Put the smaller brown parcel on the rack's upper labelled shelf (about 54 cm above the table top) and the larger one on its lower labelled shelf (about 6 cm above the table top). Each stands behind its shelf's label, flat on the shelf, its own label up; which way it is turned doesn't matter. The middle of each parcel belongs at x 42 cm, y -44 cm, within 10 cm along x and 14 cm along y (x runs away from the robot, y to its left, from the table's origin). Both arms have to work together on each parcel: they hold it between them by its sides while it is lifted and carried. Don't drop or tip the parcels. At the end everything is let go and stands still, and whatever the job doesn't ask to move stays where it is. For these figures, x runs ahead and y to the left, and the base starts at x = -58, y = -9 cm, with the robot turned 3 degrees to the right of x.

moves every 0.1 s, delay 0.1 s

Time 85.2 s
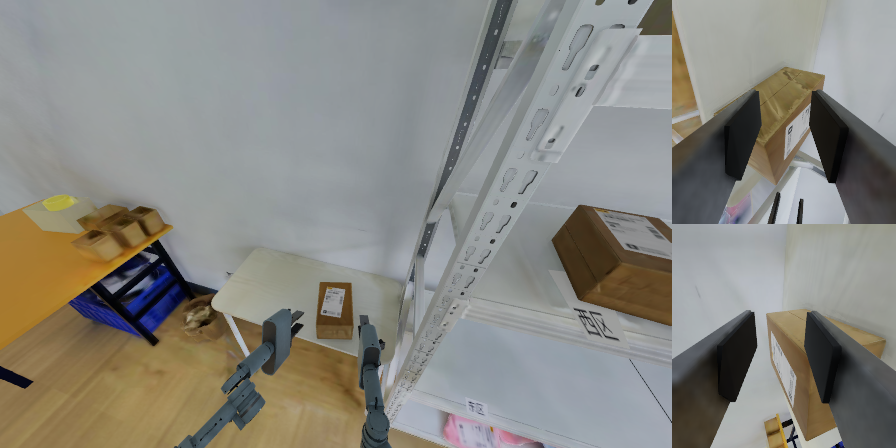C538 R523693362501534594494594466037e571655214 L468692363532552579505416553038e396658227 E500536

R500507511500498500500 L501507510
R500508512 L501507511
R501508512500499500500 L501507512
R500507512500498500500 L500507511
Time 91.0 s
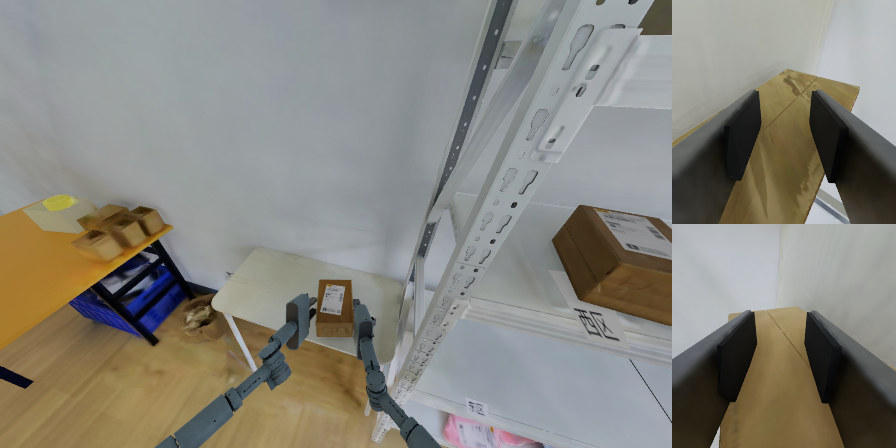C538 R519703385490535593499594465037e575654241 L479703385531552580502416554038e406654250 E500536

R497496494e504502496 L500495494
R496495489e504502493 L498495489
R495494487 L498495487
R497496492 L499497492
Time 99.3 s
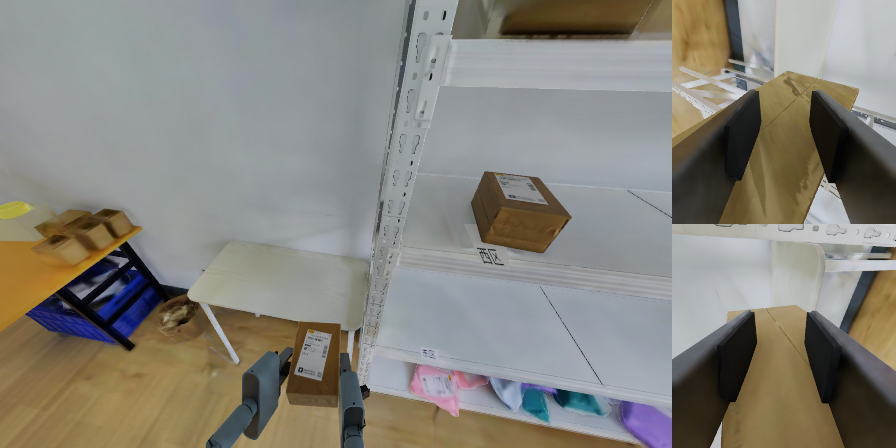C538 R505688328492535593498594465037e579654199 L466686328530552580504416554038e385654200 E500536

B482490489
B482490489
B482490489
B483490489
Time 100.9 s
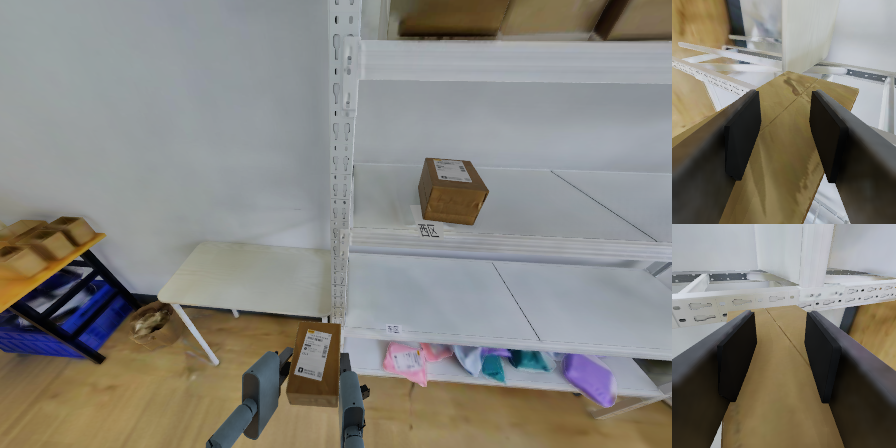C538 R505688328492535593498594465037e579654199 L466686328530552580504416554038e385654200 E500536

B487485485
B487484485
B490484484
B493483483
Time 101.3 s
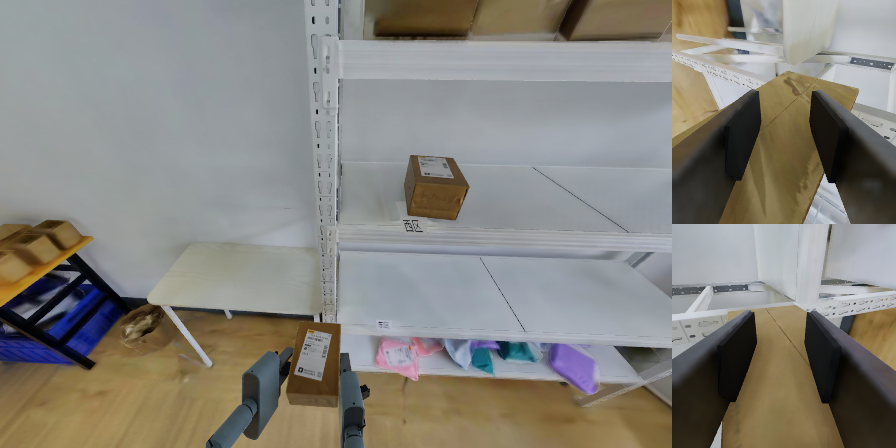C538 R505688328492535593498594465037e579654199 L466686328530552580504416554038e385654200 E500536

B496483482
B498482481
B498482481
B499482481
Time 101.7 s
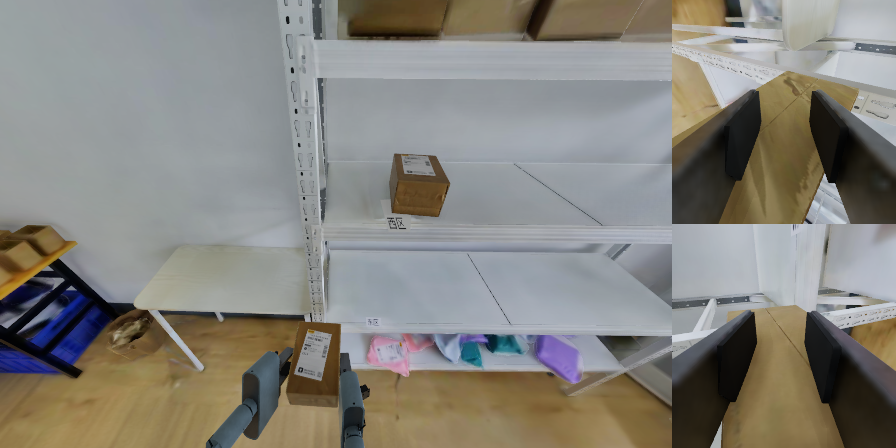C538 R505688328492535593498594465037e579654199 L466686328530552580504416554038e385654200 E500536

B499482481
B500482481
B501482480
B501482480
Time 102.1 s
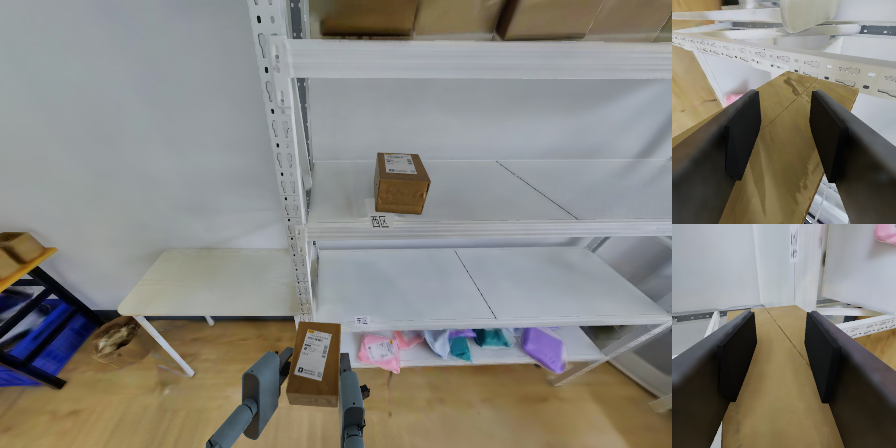C538 R505688328492535593498594465037e579654199 L466686328530552580504416554038e385654200 E500536

B505484481
B509486482
B513488483
B515489483
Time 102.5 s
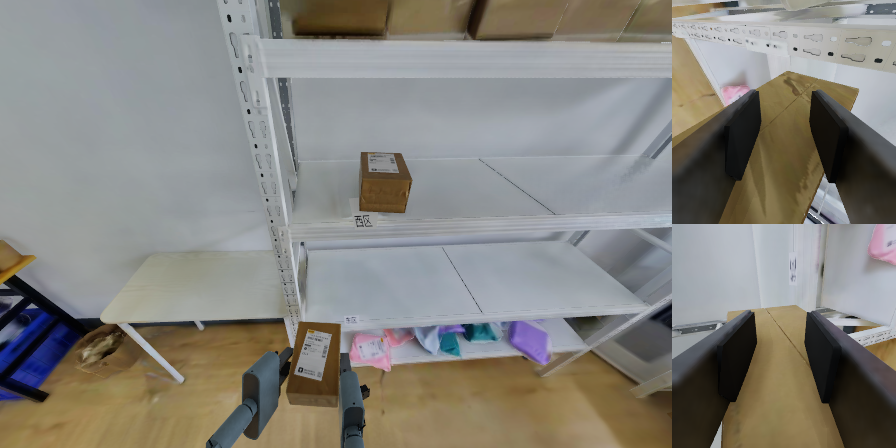C538 R505688328492535593498594465037e579654199 L466686328530552580504416554038e385654200 E500536

B516489483
B516489483
B517489483
B517489483
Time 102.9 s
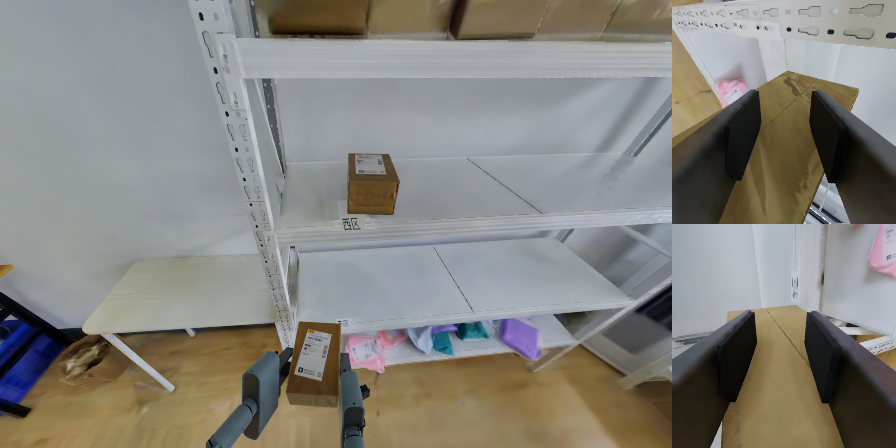C538 R505688328492535593498594465037e579654199 L466686328530552580504416554038e385654200 E500536

B517489483
B517489483
B517489483
B517489484
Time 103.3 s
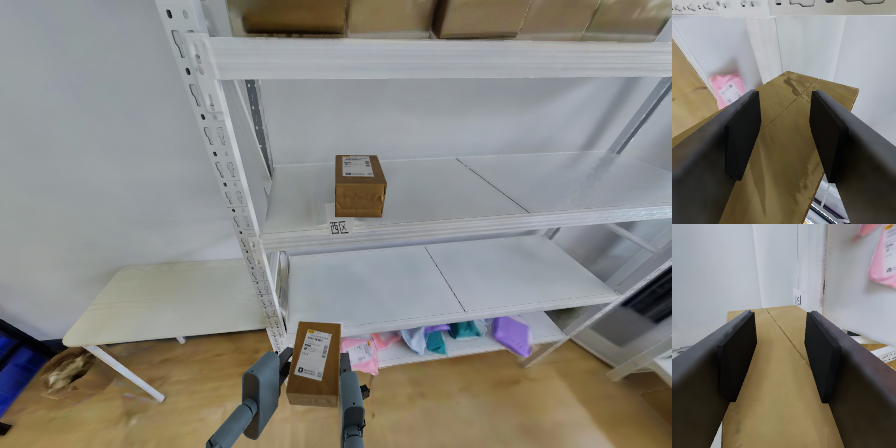C538 R505688328492535593498594465037e579654199 L466686328530552580504416554038e385654200 E500536

B513492488
B509494493
B505497496
hold
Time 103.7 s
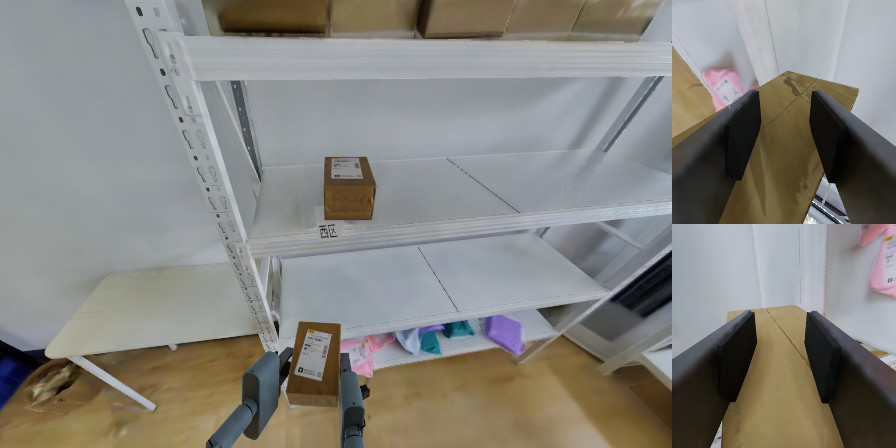C538 R505688328492535593498594465037e579654199 L466686328530552580504416554038e385654200 E500536

hold
hold
hold
R500500506 L503500505
R501500511 L504500510500500501500
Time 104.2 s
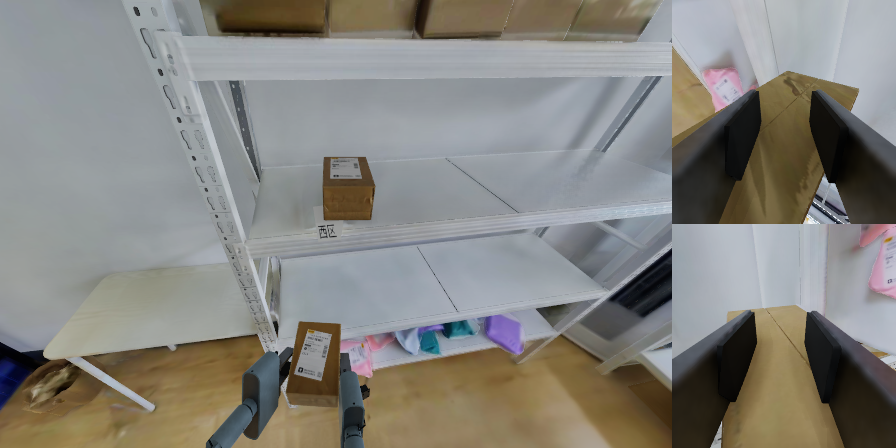C538 R505688328492535593498594465037e579654199 L466686329530552580504416554038e385654200 E500536

R502500512 L505499512
R502499514 L505498513501499499500
R502499514500499500500 L504499513
R502499513 L505500512
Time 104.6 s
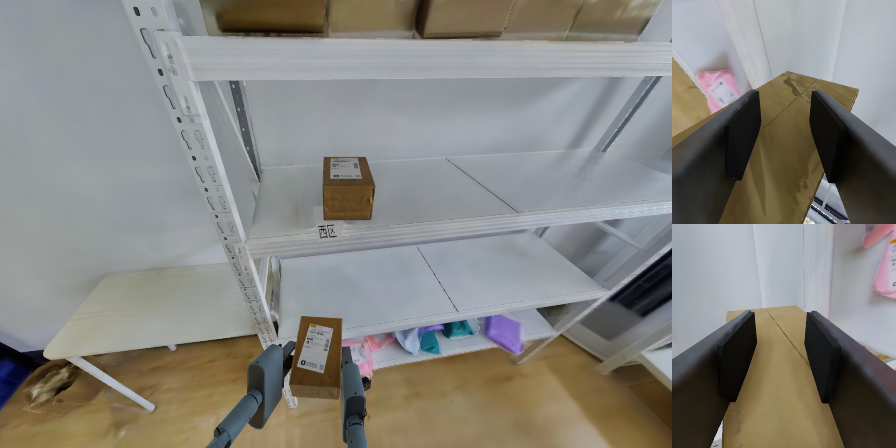C538 R506688333492535593498594465037e579655202 L467686334529552580504415553038e387655204 E500536

R502499513500499500500 L505498512500499500500
R502499511 L504498510
R502500511501498500500e505503510 L504499510e502502513
R502500513e506503512 L504499512
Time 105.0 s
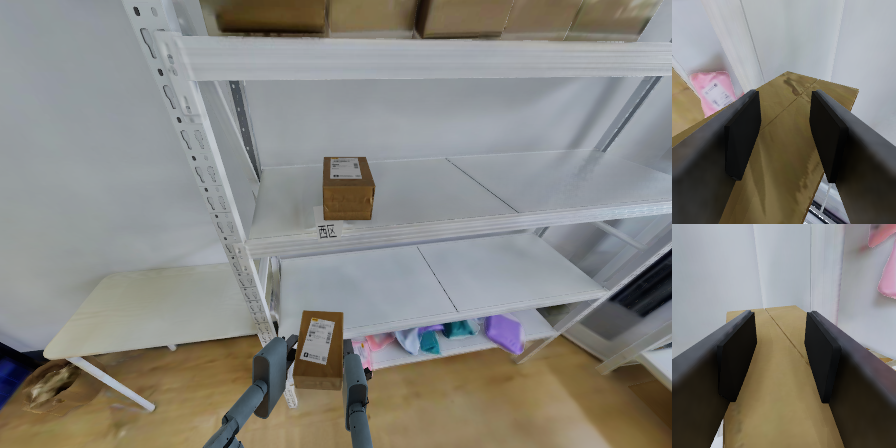C538 R507688339490535593498594465037e579656205 L468686339528552581503416553038e390656209 E500536

R503499514 L505499513500499500500
R502499514 L505499513
R502499513500499500500 L505499512
R502499513 L505499512
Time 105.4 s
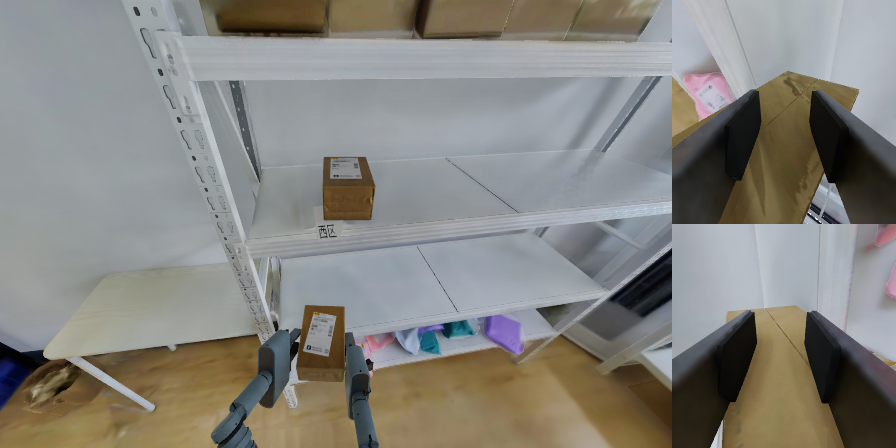C538 R509688344489535593499594465037e581656209 L469686344527552581503416554038e392657214 E500536

R502499511500499500500 L504498511500499500500
R502499512 L504499511
R502499513500498500500 L505499512
R502499513 L505499512500499499500
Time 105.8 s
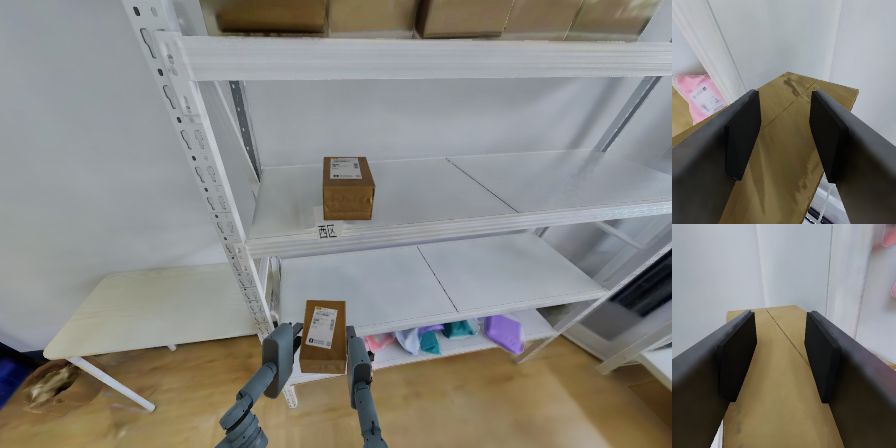C538 R510688350488535593499594465037e581657213 L471686349526553581502416554038e394658219 E500536

R503500514 L505499512
R502500514 L504499512
R502499514500499500500 L504498513501499500500
R502498513 L505499513
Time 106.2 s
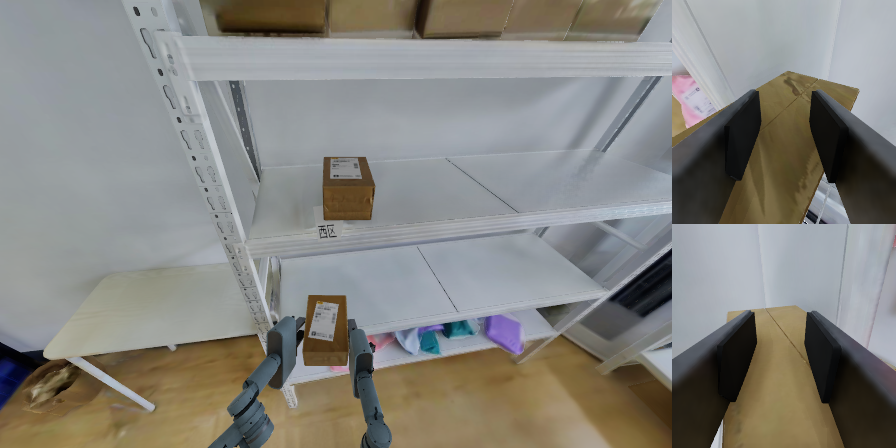C538 R511688355487535593500594465037e581657217 L472687354525552581501416554038e397658223 E500536

R501499511500499500500 L505499510
R501499512 L504498511
R502499513501498500500 L504499512500499500500
R502499513 L505499512
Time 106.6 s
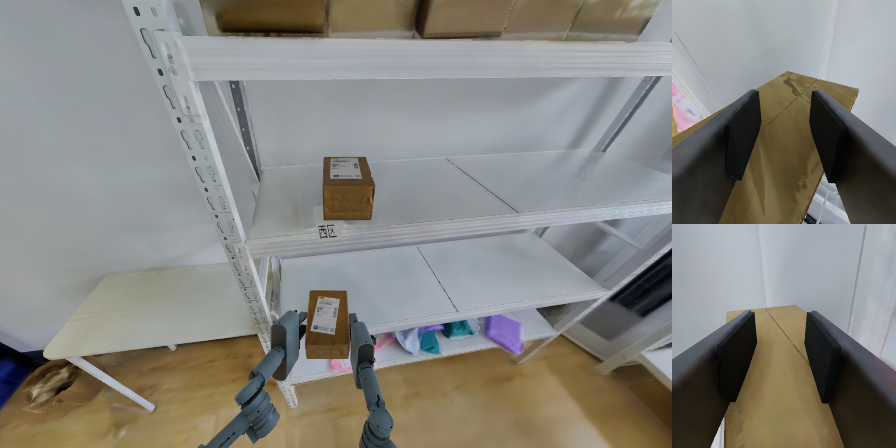C538 R512688361485535593500594465037e581657221 L473686359524552582501416554038e399658227 E500536

R503499513 L505499512
R503499514 L505499512500499499500
R502499514500499500500 L505498513
R502499513 L505499513e502498515
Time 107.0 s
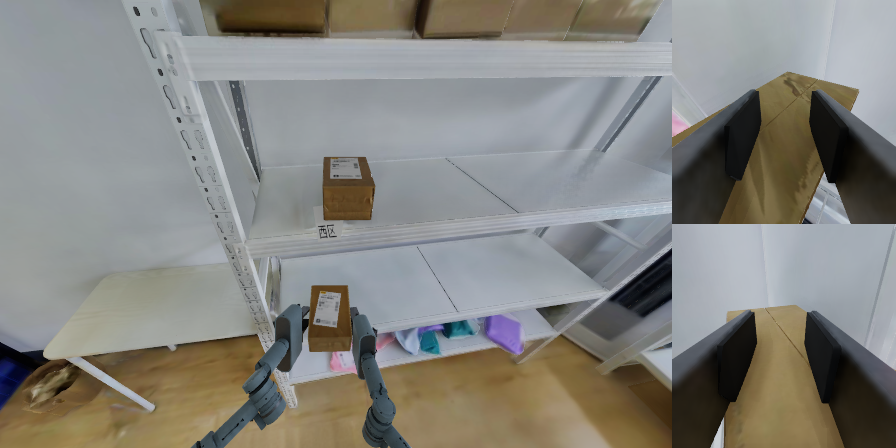C538 R514688366484535593501594465037e582657225 L475687364523552582499416554038e402658231 E500536

R502499511 L503499511e500498513
R502499511500498500500 L504499510500499500500
R502499513 L504499511
R503499514 L505499512
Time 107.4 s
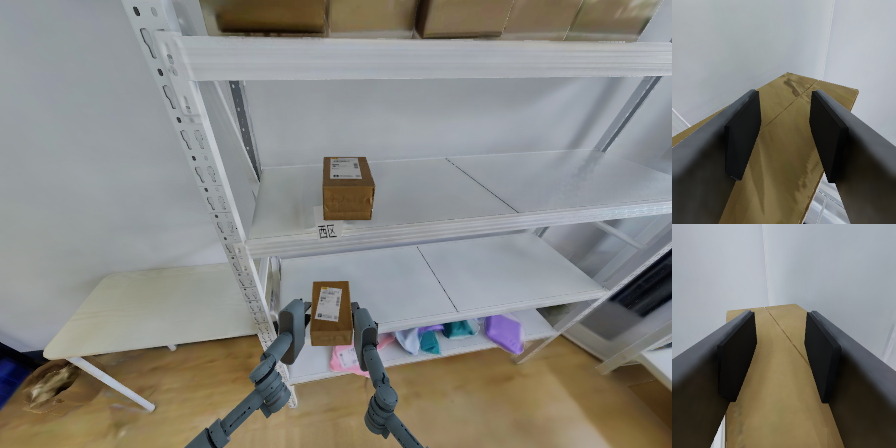C538 R515688372483535592501594465037e583657229 L476687369522552582499416554038e404657236 E500536

R502499513 L505499513500499500500
R502499513500499500500 L504499513
R502499514 L504499512e502497513
R501499512500499500500 L504499510
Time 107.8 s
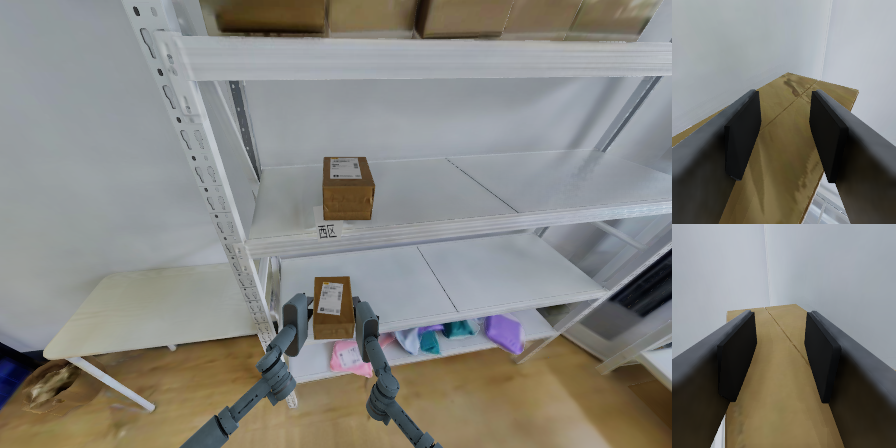C538 R516688377482535592502593465037e583657234 L477687374521553582498416554038e407656241 E500536

R502499511 L504499511501499500500
R503499513501499500500 L505499512
R502499514 L505499512
R502499514500498500500 L504499513500499500500
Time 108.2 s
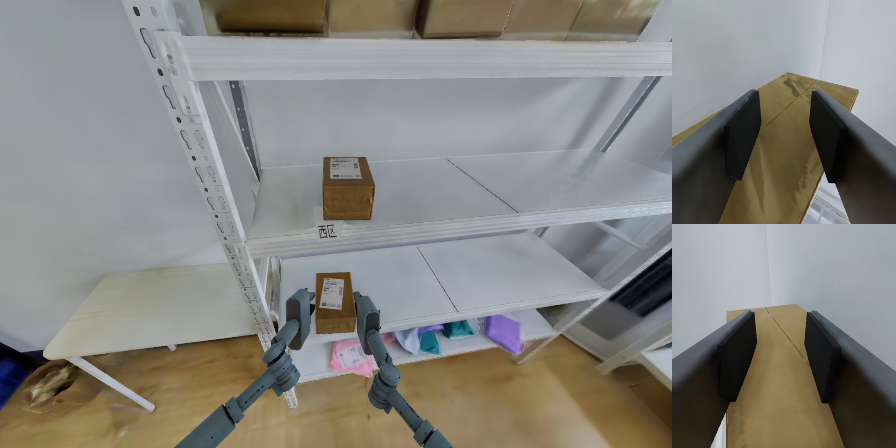C538 R518688383481535592502594465037e584656238 L478687379520552583498416554038e409655245 E500536

R502498513 L504499513
R503498514 L505499512
R502499513 L504499511500499500500
R502499511500499500500 L504499510
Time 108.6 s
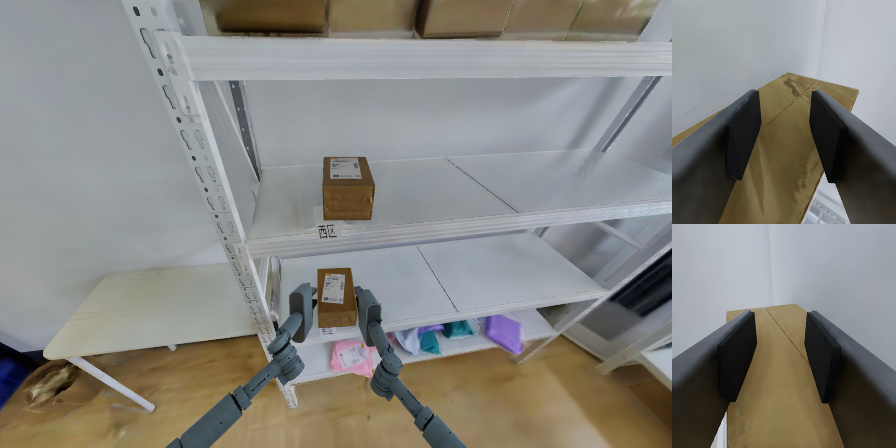C538 R519688388479535591502594465037e585655243 L480687384519552583497416554038e412654249 E500536

R501499506 L504499506
R500500505 L503500505
R500502507 L503502507
R501502508 L503501507
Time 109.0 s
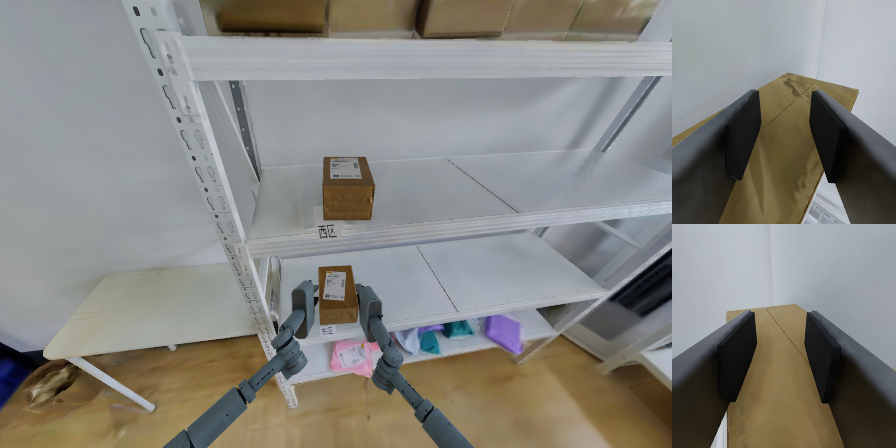C538 R520688392479535591503593464037e585655246 L480687387518553583497416554038e414653252 E500536

R500501506500499500500 L502501505
R500502503 L502502503500499499500
R500504502 L502504502
R499505502 L502505501
